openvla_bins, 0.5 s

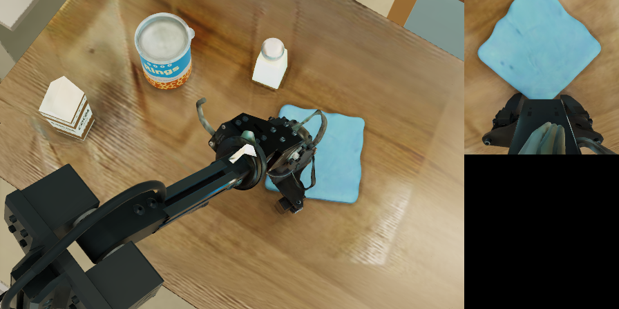R 48 32 776, 2 29 96, 53 81 -26, 51. Camera 765, 0 -29 -96

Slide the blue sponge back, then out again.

113 124 77 128 127 128 255
